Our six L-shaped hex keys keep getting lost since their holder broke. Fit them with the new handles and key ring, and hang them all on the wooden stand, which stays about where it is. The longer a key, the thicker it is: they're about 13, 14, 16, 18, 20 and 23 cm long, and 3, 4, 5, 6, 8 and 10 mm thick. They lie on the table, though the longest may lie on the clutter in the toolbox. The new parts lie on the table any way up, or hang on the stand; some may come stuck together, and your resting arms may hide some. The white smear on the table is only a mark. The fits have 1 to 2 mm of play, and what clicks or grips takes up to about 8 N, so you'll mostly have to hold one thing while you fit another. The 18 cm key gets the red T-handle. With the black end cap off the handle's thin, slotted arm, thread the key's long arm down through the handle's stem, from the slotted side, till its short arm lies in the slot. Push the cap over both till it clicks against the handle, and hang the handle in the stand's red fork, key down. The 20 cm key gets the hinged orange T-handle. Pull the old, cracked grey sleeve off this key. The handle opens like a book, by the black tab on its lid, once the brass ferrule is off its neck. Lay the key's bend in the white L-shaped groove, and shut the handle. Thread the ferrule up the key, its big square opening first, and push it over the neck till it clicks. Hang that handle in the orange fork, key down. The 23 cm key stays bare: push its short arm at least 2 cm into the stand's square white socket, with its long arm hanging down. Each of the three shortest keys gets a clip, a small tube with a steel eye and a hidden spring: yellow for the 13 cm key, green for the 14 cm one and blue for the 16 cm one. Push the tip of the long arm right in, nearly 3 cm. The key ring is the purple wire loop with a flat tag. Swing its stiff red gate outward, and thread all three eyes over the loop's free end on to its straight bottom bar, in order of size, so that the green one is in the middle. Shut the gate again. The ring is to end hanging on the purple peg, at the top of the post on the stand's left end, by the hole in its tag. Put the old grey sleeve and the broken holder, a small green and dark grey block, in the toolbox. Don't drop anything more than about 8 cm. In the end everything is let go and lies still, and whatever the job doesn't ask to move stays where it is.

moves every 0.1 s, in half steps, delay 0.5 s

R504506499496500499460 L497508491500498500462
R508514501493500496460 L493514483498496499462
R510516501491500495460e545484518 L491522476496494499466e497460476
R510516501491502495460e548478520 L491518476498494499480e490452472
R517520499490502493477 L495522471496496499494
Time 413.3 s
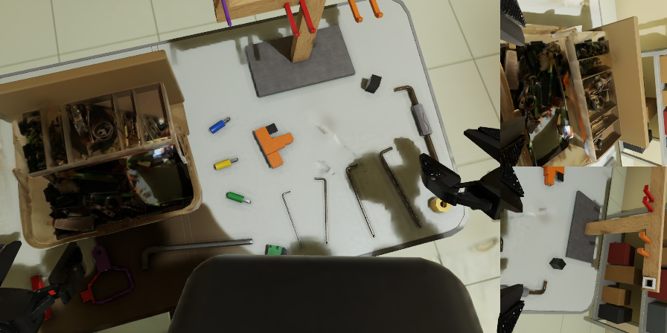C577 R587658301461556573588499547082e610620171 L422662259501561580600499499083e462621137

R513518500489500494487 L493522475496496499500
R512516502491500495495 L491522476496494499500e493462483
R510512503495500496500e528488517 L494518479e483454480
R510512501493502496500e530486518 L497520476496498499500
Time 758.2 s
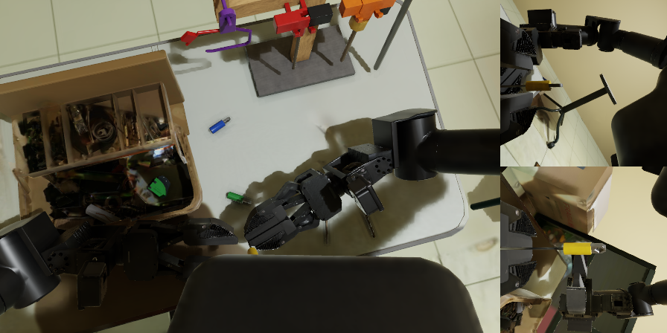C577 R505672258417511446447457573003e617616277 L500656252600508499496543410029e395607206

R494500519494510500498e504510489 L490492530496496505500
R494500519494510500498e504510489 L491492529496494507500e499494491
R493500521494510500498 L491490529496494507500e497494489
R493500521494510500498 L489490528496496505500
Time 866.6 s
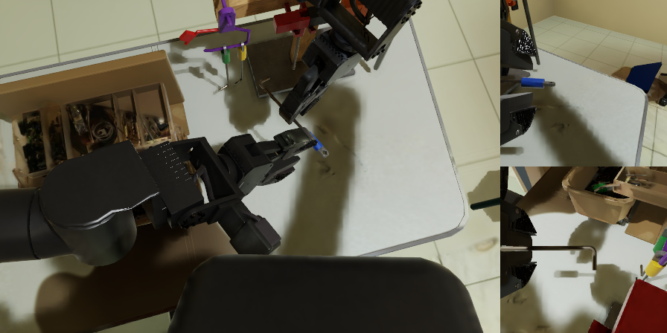C577 R524657310466589471567545558006e595555295 L527649292570563535454576454029e405586244

R505500510507500492495 L498510520504496508500
R505500512506500494495 L498508520505496506500
R505500512506502495495 L496508518503496505500
R503500509504502495495 L498506514503496505500
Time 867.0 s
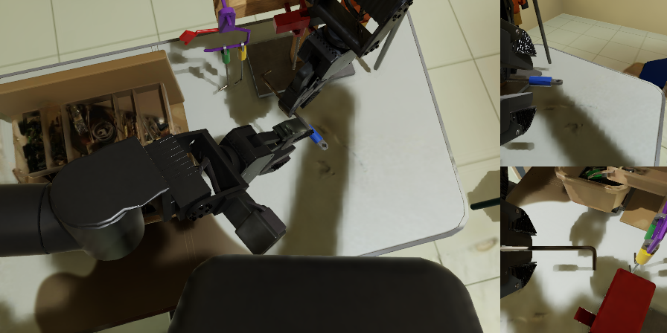C577 R525658314470592476571538560005e593555295 L526651298565565540452575455029e407587247

R503502509506502494495 L500506513505494506500
R503502509507502490495 L503508509504494508500
R504502508507502490495 L507508504504496508500
R501502509507502492495 L506506506504496508500
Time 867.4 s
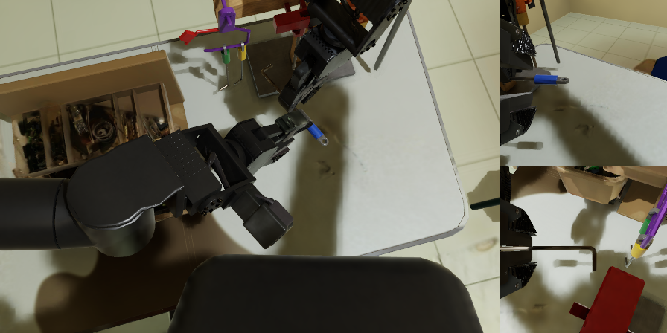C577 R525658316474595480573533560006e592553295 L526653301561567543450574456029e409587250

R503502509507502492496 L505506506504496508500
R504502508505502491495 L505506506504496508500
R504502508504502493495 L505506504505496506500
R501504509507502492495 L506506502505496506500
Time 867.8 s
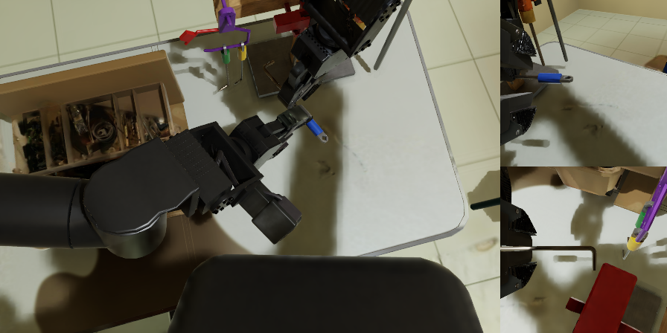C577 R525659318479596485575526560005e590551295 L526654304556568548448573456029e413587253

R500506506507504490496 L506506500504496508500
R499506502506502489495 L509506497505496510500
R501506504505502491495 L511504497506496508500
R500506506507504492495 L511506497506496508500e539508523
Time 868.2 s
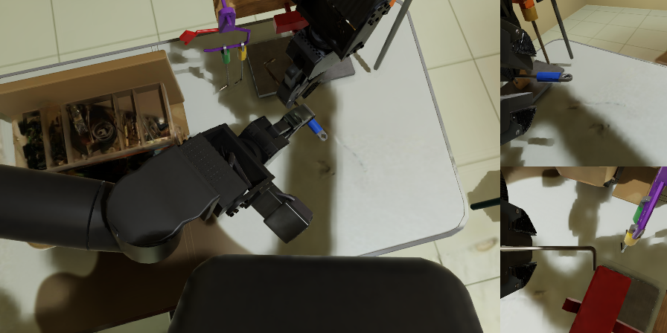C577 R525659319484598488578520560005e587549294 L526655306551569551446572456029e417587258

R500506506507504490495 L509506499506494508500
R501504503504502493495 L508506496503496505500
Re503508503 L505504497
R504500501e507508504
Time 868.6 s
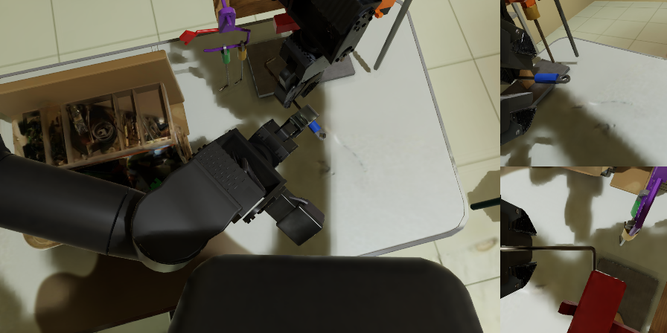C577 R525660320490599493580513559006e583548294 L528656306545570556443570457029e423587262

hold
hold
hold
hold
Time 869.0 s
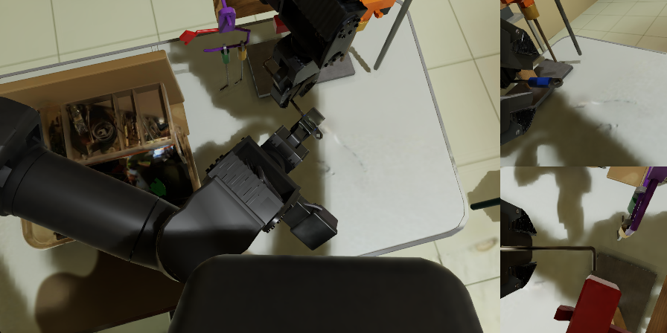C577 R525661321494600496582507557005e580547294 L529657306540570559441569457029e430588266

L503506503
L506510506499502502500
L507510504
L507510504499502504500
L507510504
L505508504
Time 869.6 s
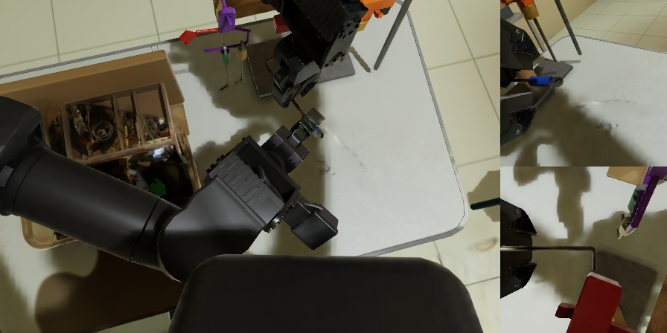C577 R525661321495600497582506557006e581548294 L529657306540570559441569457029e430588266

L505508504
L506508502
L503508503499502502500
L503508503
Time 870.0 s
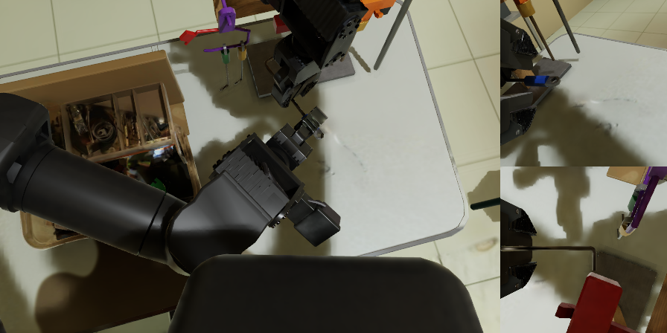C577 R525661321495600497582506557006e581548294 L531659307539571558440568458029e432589267

L503508505
L505508506
L505508504
L505508504e503516499
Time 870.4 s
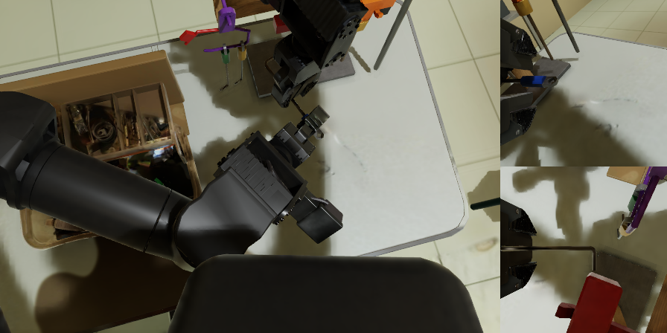C577 R525661321495600497582506557006e581548294 L532660308539571558439567458029e433589267

L505508504e501518498
L505506506
L501502504500498500471
L501500503500500500471
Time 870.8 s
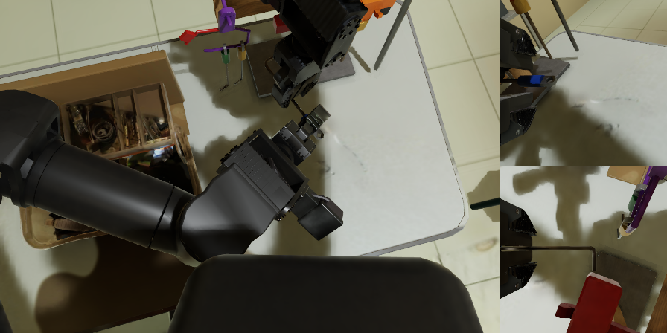C577 R525661321495600497582506557006e581548294 L532662309539572558439567458029e434590268

L502498501501500498480
L500500500500500500487
L498500499500500500486
L498500499500500500486
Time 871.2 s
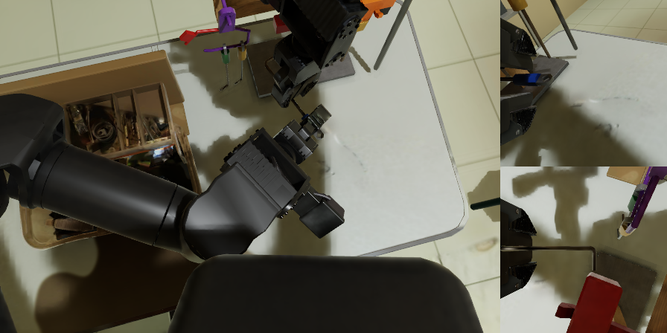C577 R525661321495600497582506557006e581548294 L533663310538572558438567458025e434592268

hold
hold
hold
hold
